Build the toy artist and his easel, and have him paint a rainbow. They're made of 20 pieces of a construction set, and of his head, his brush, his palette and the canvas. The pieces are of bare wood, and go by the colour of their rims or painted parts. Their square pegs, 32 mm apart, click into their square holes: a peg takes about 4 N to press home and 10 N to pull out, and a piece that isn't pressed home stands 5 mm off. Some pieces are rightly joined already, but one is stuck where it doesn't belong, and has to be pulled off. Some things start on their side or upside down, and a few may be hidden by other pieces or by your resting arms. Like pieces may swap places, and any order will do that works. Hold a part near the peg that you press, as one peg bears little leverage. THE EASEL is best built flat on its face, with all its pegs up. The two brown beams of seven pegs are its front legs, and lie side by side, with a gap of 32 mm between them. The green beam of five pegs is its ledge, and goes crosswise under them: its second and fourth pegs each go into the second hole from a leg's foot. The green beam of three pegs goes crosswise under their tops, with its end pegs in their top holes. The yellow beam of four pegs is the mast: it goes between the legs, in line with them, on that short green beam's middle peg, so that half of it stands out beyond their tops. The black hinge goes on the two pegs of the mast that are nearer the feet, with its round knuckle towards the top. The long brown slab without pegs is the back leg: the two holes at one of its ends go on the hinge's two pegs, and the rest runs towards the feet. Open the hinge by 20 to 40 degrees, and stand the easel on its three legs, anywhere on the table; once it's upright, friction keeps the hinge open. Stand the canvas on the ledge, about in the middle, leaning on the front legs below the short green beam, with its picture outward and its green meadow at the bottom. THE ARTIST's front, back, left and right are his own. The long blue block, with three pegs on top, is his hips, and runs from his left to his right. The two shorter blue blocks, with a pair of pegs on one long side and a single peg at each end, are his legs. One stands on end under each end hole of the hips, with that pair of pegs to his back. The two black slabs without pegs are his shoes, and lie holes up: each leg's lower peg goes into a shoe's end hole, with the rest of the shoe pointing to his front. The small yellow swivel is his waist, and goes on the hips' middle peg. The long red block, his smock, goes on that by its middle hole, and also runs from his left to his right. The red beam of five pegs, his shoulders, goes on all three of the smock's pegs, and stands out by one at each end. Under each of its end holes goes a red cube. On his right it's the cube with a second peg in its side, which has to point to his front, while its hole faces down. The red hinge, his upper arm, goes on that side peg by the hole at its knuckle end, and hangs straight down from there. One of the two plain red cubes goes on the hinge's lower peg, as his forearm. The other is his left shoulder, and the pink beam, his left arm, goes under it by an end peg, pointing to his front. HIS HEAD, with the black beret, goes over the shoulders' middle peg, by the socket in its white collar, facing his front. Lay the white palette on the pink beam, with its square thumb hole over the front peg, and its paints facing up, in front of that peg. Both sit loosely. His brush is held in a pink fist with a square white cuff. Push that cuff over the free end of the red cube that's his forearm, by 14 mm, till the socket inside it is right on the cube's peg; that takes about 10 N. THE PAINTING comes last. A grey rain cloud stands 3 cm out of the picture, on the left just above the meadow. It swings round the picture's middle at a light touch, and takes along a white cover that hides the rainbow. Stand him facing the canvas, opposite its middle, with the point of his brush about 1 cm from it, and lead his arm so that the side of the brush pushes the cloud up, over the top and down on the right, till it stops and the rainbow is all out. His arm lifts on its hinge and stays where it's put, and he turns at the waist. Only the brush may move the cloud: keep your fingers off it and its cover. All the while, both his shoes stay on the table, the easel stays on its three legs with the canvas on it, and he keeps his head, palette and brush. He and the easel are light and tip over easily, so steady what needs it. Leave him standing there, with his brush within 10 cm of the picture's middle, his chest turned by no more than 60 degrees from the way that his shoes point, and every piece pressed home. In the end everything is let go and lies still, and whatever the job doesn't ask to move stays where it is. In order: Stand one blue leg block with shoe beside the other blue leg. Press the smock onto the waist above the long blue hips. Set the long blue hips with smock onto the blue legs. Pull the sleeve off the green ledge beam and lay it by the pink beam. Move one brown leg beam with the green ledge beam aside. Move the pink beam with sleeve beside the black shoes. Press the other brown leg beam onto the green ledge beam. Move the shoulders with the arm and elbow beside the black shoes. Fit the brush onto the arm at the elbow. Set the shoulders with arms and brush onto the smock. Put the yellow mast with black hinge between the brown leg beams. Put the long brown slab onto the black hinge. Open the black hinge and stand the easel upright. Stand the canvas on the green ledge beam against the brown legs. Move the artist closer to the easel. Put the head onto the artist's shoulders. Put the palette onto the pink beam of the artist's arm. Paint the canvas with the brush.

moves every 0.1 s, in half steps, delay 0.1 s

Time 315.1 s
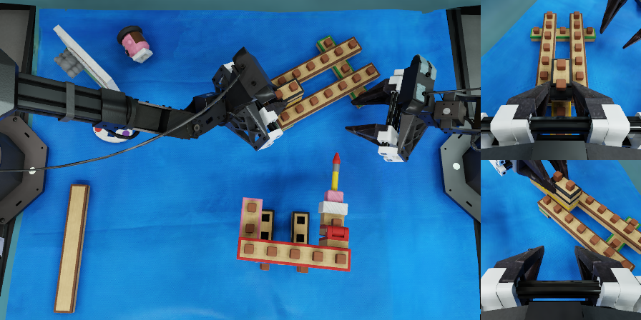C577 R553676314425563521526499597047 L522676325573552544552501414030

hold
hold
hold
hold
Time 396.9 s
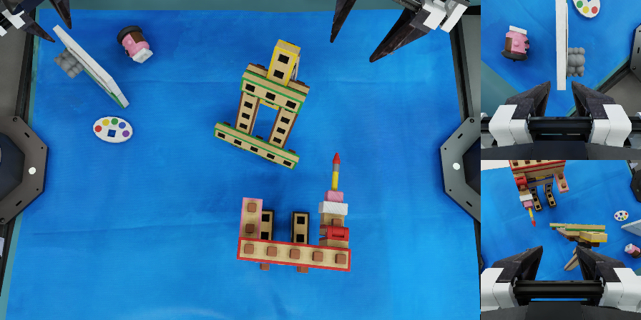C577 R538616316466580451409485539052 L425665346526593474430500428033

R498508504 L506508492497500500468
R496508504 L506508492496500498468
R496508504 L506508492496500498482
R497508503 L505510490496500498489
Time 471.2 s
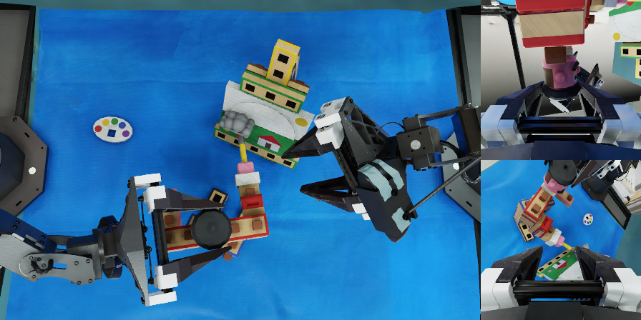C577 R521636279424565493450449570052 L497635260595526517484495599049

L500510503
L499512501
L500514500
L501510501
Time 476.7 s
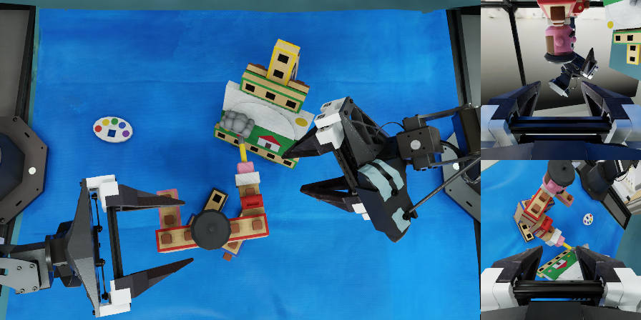C577 R521636279424565493450449570052 L486627259595525517483497599063

hold
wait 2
L501466507497498500500
L504430516496496498500
L505442541484484501500
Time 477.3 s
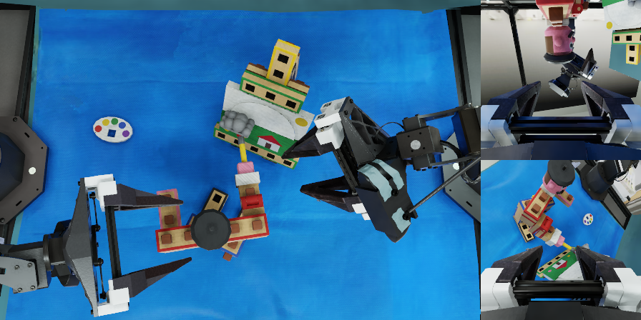C577 R521636279424565493450449570052 L485626259595526517483496599063

L506476565474474507500
L501514578473468512500
L497532576474468513500
L496534561480476511500
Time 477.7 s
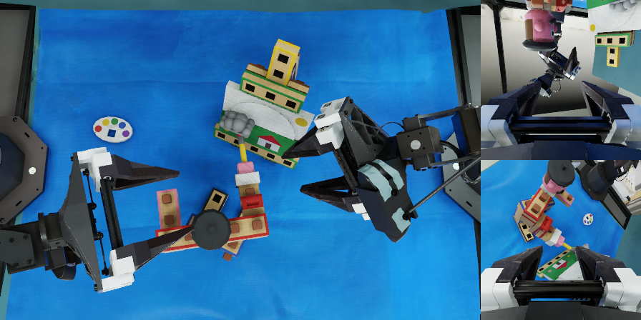C577 R521636279424565493450449570052 L485623268591533526470507595063

L492540562478474509500
L487544569474470510500
L491530552483478508500
L488532552481476509500
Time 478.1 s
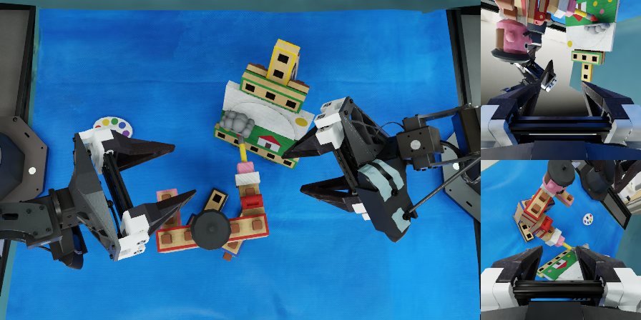C577 R521636279424565493450449570052 L483630278584542535455517588063

L484536556476472509500
L479544569471464510500
L476546571470462509500
L470546565471462507500
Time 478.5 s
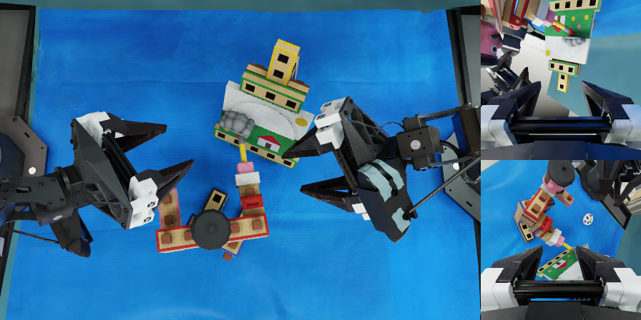C577 R521636279424565493450449570052 L480635287575552542440526576063

L469548561471462507500
L468546557471464507500
L465544554470462506500
L463544551470462506500
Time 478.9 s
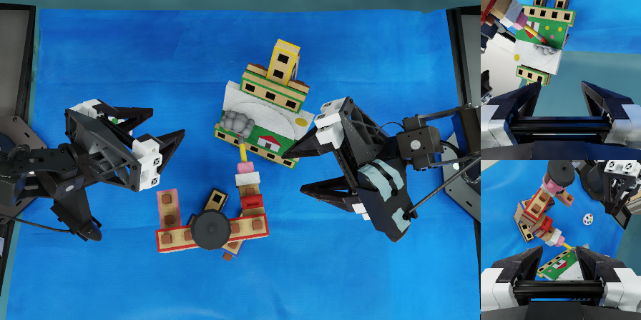C577 R521636279424565493450449570052 L475643297563562547424535555063

L461544547470462506500
L461542544472462505500
L462542541472462505500
L459540538473462503500
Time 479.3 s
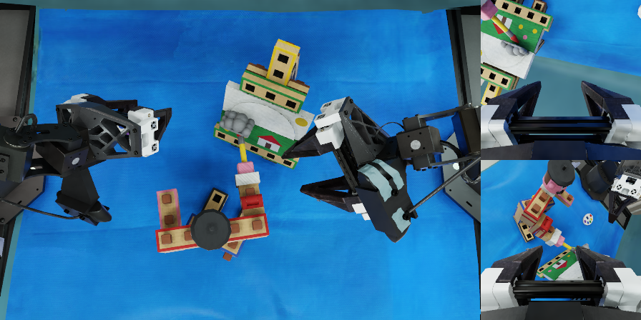C577 R521636279424565493450449570052 L469650305550572548413540531063

L459538535473460503500
L459540529472460502500
L459538527472460502500
L461536522472460502500
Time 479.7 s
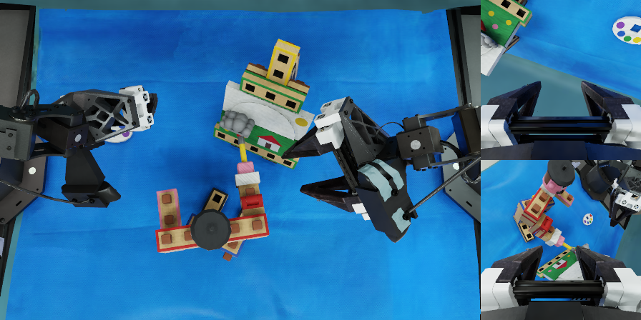C577 R521636279424565493450449570052 L462656310538580547409541503063

L460536521472460502500
L461534517473460500500
L461534514473460500500
L461532511473460500500
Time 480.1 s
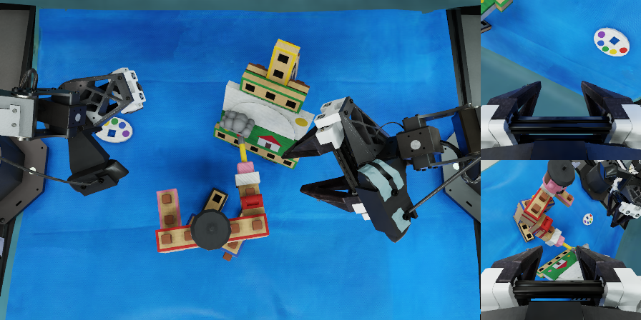C577 R521636279424565493450449570052 L455661314527587541411539476063

L460532510473458500500
L463528507473458498500
L466528504473460498500
L466526501473460498500
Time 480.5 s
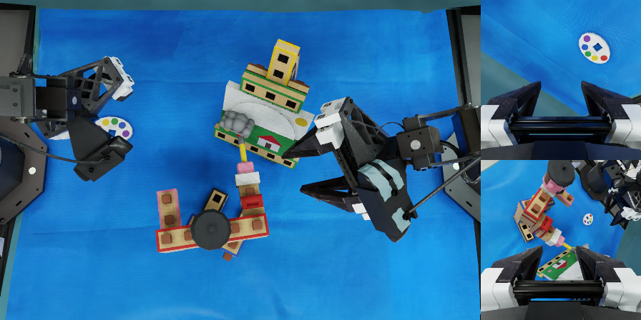C577 R521636279424565493450449570052 L449665316519592533420534450063

L467526500473458498500
L470524497473458498500
L472522496473458498500
L475520496473458498500
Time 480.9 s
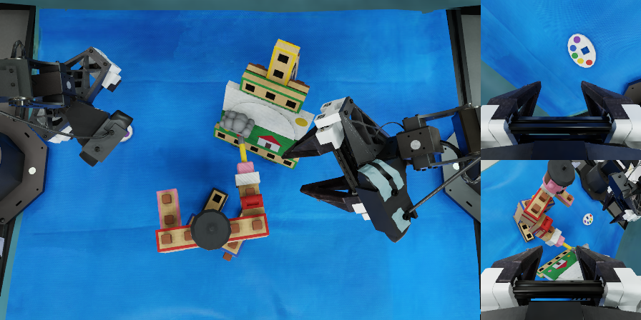C577 R521636279424565493450449570052 L443669316513596524436526428063

L476520492473458495500
L478518491473458495500
L481518491473458495500
L483516491473458495500
